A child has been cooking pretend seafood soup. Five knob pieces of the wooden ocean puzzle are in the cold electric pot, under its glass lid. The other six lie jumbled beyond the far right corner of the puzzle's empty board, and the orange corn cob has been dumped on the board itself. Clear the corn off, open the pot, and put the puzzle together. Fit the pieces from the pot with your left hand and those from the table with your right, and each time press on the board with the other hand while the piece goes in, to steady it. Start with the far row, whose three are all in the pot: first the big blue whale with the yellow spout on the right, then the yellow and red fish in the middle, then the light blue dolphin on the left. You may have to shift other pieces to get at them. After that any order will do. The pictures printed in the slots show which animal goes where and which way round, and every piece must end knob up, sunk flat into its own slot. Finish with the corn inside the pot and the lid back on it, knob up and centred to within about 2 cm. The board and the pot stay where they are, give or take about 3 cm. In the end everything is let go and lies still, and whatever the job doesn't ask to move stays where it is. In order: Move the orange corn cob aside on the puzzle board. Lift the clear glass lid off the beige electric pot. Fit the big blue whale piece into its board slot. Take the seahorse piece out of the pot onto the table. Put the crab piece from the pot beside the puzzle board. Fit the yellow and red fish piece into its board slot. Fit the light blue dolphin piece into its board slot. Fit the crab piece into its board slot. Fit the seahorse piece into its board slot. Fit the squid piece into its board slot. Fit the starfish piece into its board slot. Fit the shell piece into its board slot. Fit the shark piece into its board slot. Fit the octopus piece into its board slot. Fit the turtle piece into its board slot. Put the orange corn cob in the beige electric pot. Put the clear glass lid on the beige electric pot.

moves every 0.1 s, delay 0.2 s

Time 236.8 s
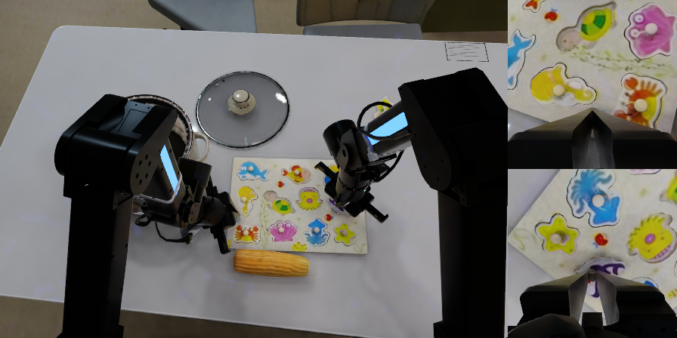C563 R539710332503600499434503575011 L481711331546586522525512404000

R501503497 L488511488495498507500
R501503497 L487511488495498507500
R501502498 L487511488495498507500
L488511488495498507500
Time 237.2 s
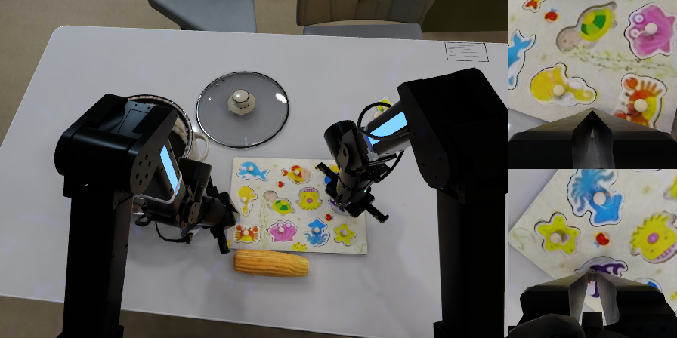C563 R539710332504600499434503575011 L481711331546586522525512404000

L488510488495498507500
L488511488495498507500
L488511488495498507500
L488511488495498507500
L488511488495498507500
L487510488495498507500
R501501500 L487511488495498507500
R502501501500500499491 L488511488495498507500
R503501503 L488511488495498507500
R504502505501500499491 L488511488495498507500
R505502505 L488511488495498507500
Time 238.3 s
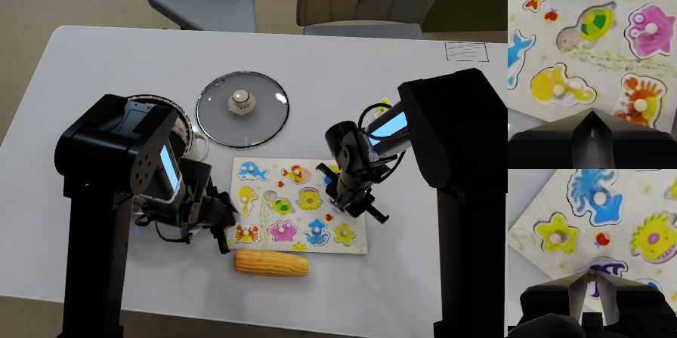C563 R539711332503600499434503575011 L481711331546586522525512404000

R505502505 L488510488495498507500
R505502505 L488510488495498507500
R505502505 L488511488495498507500
R504503502 L487511488495498507500
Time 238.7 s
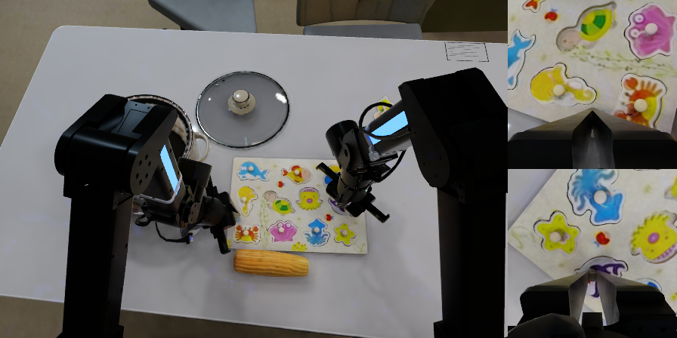C563 R539711332502600498434503575011 L481711331546586522525512404000

R502503500501500498491 L487511488495498507500
R501504497500500498491 L488511488495498507500
R502504496 L488511488495498507500
R502504496 L488511488495498507500
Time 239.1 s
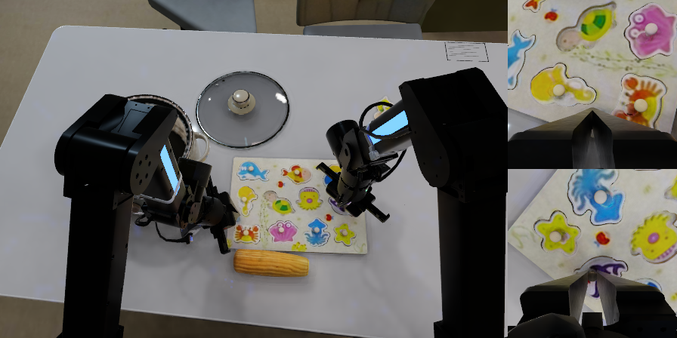C563 R539711332502600498434503575011 L481711331546586522525512404000

R502504497 L488511488495498507500
R501504498 L488510488495498507500
R502504497 L488510488495498507500
R501504497 L487511488495498507500
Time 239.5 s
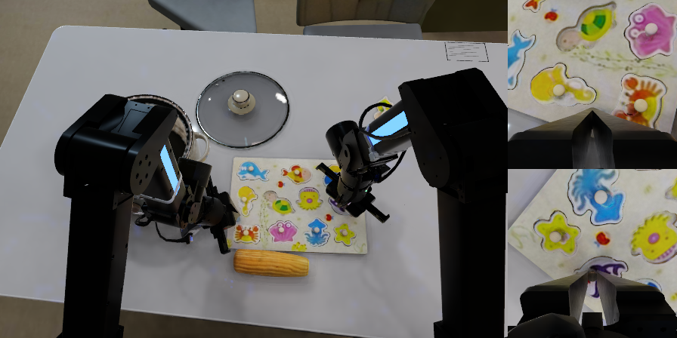C563 R539711332503600499433503575011 L481711331546586522525512404000

R501504498 L487511488495498507500
R501504497 L488511488495498507500
R501504497 L488511488495498507500
R501502499 L488511488495498507500
R501500499 L488510488495498507500
R502501500 L488510488495498507500
R503502500 L488511488495498507500
R504502502 L487511488495498507500
R505502503501501499491 L487511488495498507500
R506502504 L488511488495498507500
R506502504 L488511488495498507500
R506503504 L488511488495498507500
R507503504 L488511488495498507500
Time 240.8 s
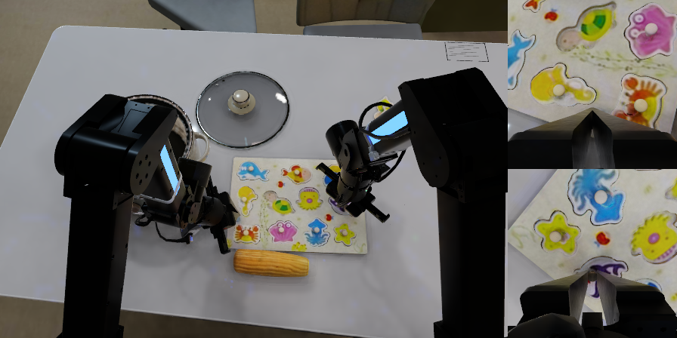C563 R539711332502600498433503575010 L481711331546586522525512404000

R508503505 L488510488495498507500
R508503505501501497491 L488511488495498507500
R507503503501501497491 L488511488495498507500
R505504501501500497491 L487511488495498507500
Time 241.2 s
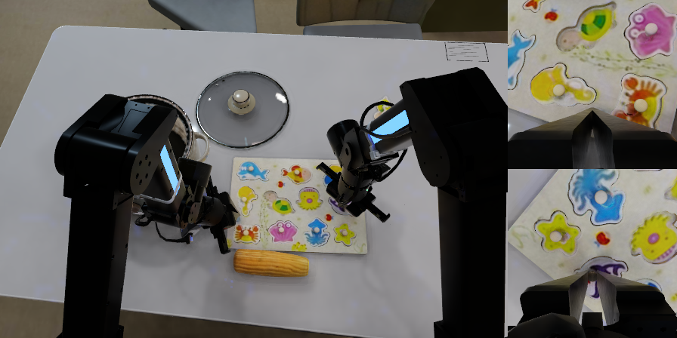C563 R539711332501600497433503574010 L481711331546586522525512404000

R503504499 L487511488495498507500
R501505497500500498491 L488510488495498507500
R502505496 L488511488495498507500
R502505496 L488511488495498507500
